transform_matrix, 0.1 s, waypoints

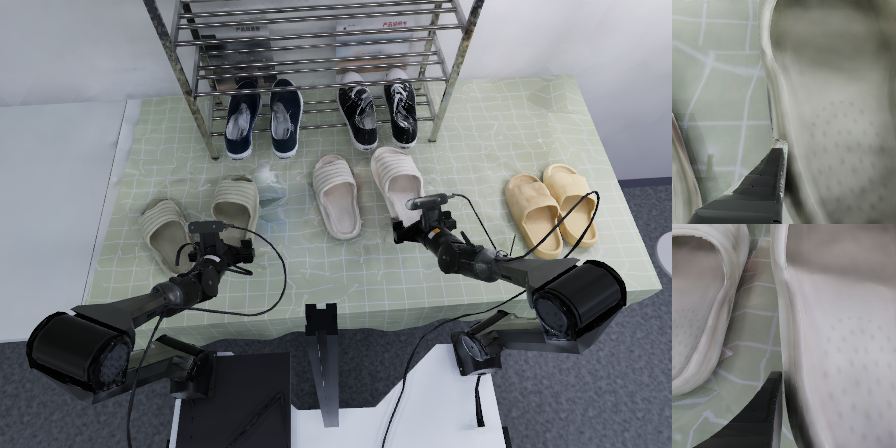R 294 -205 82, 75 14 -65, 17 -99 -2, 88. L 268 230 74, 73 -11 -68, -7 -99 9, 80. Camera -148 11 907, 47 -3 -88, -7 -100 0
right matrix: 0.642 0.169 0.747 0.294 0.093 -0.985 0.143 -0.205 0.761 -0.022 -0.649 0.082; gripper: 0.088
left matrix: 0.681 -0.067 0.729 0.268 0.018 -0.994 -0.108 0.230 0.732 0.086 -0.676 0.074; gripper: 0.080

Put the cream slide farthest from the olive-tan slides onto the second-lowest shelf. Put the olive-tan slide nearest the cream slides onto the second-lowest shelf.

right matrix: 0.645 0.163 0.746 0.292 0.095 -0.987 0.133 -0.206 0.758 -0.014 -0.652 0.085; gripper: 0.048
left matrix: 0.650 -0.071 0.756 0.273 0.022 -0.993 -0.112 0.230 0.759 0.090 -0.644 0.084; gripper: 0.041
